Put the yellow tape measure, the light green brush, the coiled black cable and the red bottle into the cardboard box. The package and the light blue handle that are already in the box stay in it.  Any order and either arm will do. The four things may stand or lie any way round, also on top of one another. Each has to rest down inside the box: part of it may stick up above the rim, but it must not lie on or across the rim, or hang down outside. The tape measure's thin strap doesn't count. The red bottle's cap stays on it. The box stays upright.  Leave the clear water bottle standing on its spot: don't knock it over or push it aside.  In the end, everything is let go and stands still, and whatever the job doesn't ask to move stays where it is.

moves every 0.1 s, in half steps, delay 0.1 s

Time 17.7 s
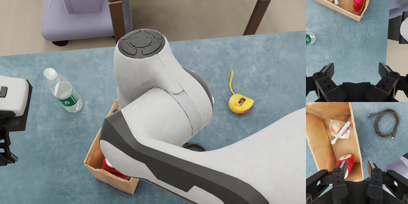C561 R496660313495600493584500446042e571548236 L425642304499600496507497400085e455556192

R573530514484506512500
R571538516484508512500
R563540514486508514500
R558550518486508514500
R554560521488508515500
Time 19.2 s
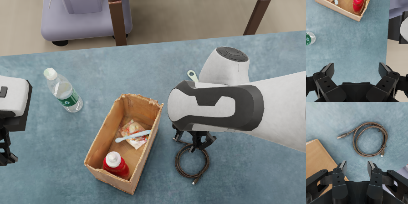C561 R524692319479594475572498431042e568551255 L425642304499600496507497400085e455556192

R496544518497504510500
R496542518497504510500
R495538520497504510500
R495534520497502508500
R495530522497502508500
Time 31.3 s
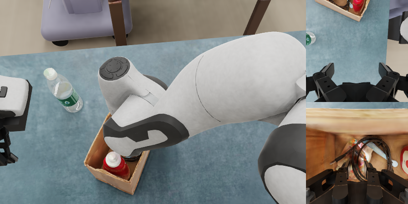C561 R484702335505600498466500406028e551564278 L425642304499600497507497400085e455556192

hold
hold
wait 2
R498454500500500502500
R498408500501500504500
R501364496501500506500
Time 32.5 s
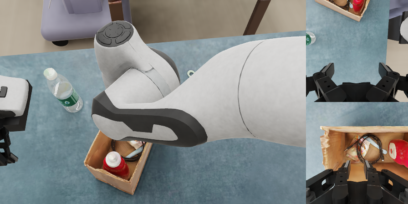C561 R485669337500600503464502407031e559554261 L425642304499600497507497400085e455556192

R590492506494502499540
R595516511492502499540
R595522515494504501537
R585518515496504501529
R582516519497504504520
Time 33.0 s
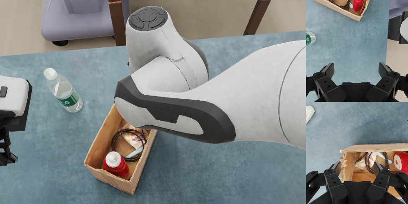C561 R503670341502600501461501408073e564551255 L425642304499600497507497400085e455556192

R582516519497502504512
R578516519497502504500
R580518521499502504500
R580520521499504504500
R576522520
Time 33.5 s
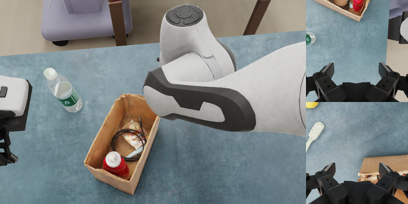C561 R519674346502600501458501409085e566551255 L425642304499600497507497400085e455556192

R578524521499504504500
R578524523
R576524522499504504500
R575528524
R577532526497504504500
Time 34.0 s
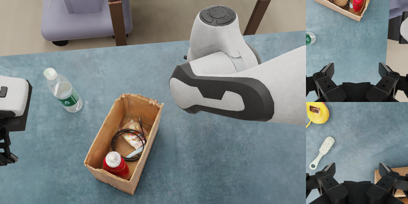C561 R536678350502600501454502411085e569551257 L425642304499600497507497400085e455556192

R573534526
R575538530497504504500
R574542532
R570542532499502504500
R572546532500502502500
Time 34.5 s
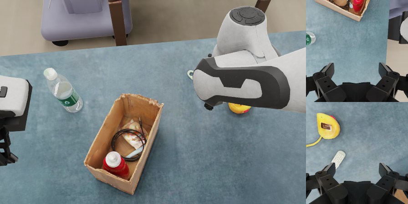C561 R552683355501600501450501413085e572552260 L425642304499600497507497400085e455556192

R574548532498504502500
R572548532
R574552534498502502500
R572552538500502502500
R565550541
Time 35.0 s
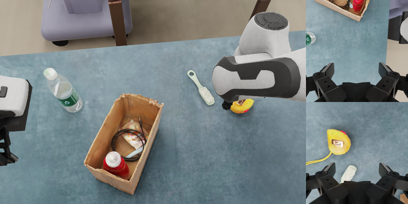C561 R567690358501600501447501415085e574554266 L425642304499600497507497400085e455556192

R546540536
R534542533498500502500
R524540529
R520540529
R519538527
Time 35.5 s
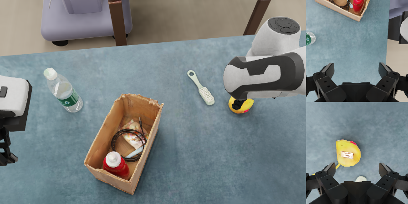C561 R574696360501600500445501416085e576557272 L425642304499600497507497400085e455556192

R517534526500500502500
R515532524
R513528524
R513526522
R513526522
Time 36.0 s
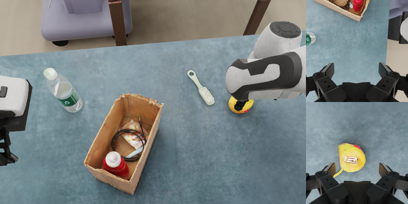C561 R577700362501600500444501417085e577558276 L425642304499600497507497400085e455556192

R511524522
R507520521
R504516519
R502512518
R500510518
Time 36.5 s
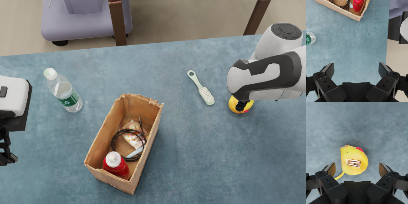C561 R579702362501600500444501417085e578560278 L425642304499600497507497400085e455556192

R500510516
R499508510
R497506504
R496502499
R496498499
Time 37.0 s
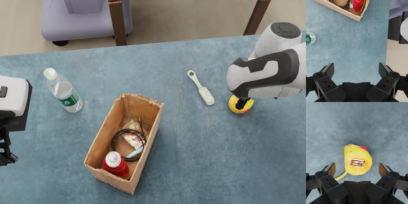C561 R579703365500600500445500416085e578561280 L425642304499600497507497400085e455556192

R496496497
R496496497
R498496498
R499496496
R501496496
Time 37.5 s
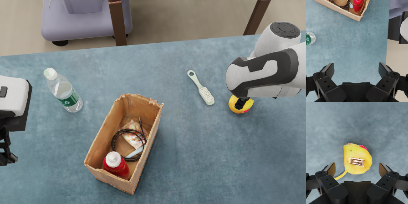C561 R579703365500600500445500416085e578561281 L425642304499600497507497400085e455556192

R501496496
R501496496
R501496496
R501514496
R501530496500498500500
R501540494500496500500
R501540496
R500542498
R500538500
R502536502
R502534502
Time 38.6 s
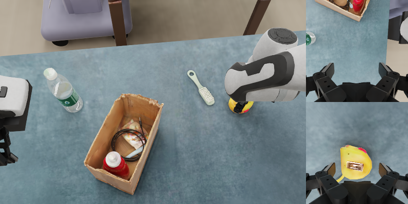C561 R579709364500600500446499416085e578563283 L425642304499600497507497400085e455556192

R501532504
R501532504
R501530506
R501526506
R501520506
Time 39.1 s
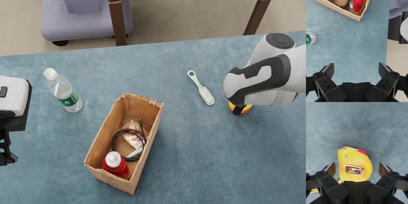C561 R579712363499600499446499416085e578565285 L425642304499600497507497400085e455556192

R501516508
R503512508
R503512508500498498460
R503512508500498498460
R503512508500498498460
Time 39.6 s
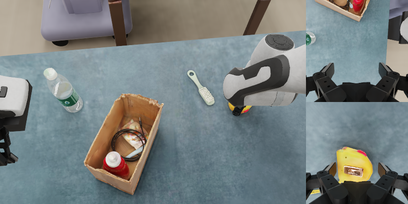C561 R579713363499600499446499416073e578565286 L425642304499600497507497400085e455556192

R503510506500498498460
R501508504500498498460
R502506500500500498460
R502506500500500498460
R502506500500500498460
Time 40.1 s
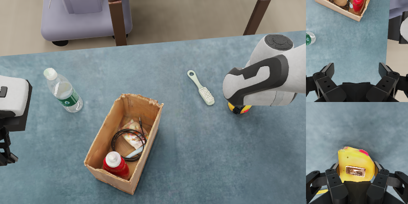C561 R579713364499600500447500416061e578566287 L425642304499600497507497400085e455556192

R502506500
R502506500
R502506500
R502506500
R502506500
R502506500
R502506500
R490460497
R477414491
R448376479
R424346466500506500490
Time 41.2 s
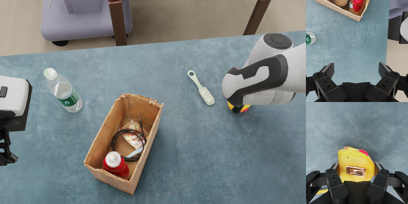C561 R576710365500600500448500415061e577564284 L425642304499600496507497400085e455556192

R437368461498506500490
R421376443498508500490
R411388430498508500490
R407404427496508499490
R407412427498508500490
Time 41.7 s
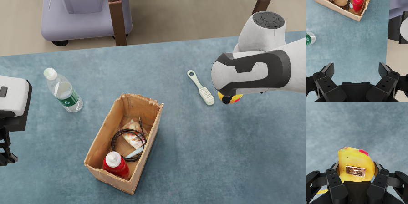C561 R561691362500600501447501415061e573556271 L425642304499600496507497400085e455556192

R417420430498508500490
R424430431498508500490
R426436434496508499490
R426438434496508499490
R422442433498508500490
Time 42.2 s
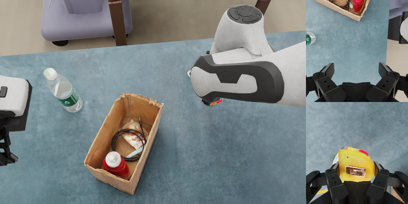C561 R544681356500600501446501416061e570552261 L425642304499600496507497400085e455556192

R420444433498510502490
R420448433498510502490
R420450433496510501490
R420454433496508499490
R420454435496508499490
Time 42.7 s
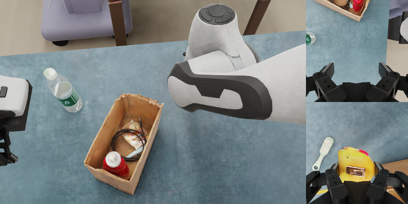C561 R528676349500600501445501417061e568551256 L425642304499600496507497400085e455556192

R418456437496508499490
R417458440496510501490
R419458443496510501490
R419462445496510499490
R417464444496510499490
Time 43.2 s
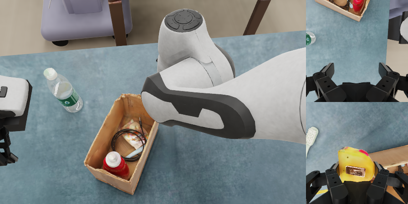C561 R511672342500600502444501417061e565551253 L425642304499600496507497400085e455556192

R417466444496508499490
R416472446496508499490
R422476451496508499490
R431482456494508497490
R445484462494508497490
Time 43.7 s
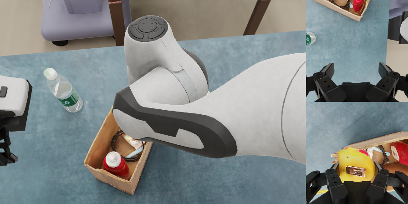C561 R494669334499600502442501418061e563551252 L425642304499600496507497400085e455556192

R444468464494508497490
R440452464497510496490
R456454470497508496490
R475462476497506496490
R496476483497506496490
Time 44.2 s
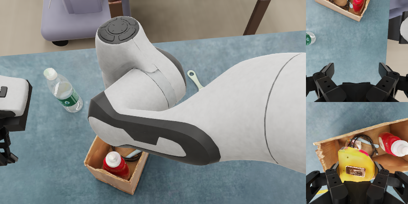C561 R483665330498600501441500420061e561551253 L425642304499600496507497400085e455556192

R510484487497506496490
R512488487497506496490
R512486487497504496490
R510486489
R507486493
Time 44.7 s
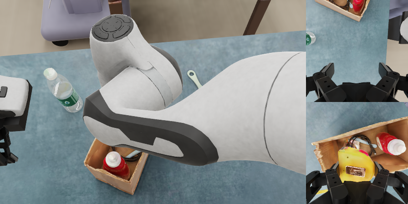C561 R483665329500600499439499420061e561551253 L425642304499600496507497400085e455556192

R505488495
R505492495
R503494494
R503498496
R503502496
